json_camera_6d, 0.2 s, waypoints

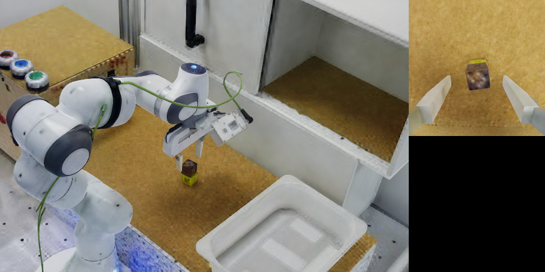R -47 75 1774, -6 76 65, 66 -46 60, 79. Camera 1284, 6 -77 -64
{"arm": {"position": [-0.047, 0.075, 1.774], "rotation": [-0.749, -0.461, 0.475, 0.659, -0.456, 0.598], "gripper": 0.079}}

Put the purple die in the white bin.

{"arm": {"position": [-0.046, 0.090, 1.788], "rotation": [-0.757, -0.449, 0.475, 0.651, -0.455, 0.608], "gripper": 0.080}}
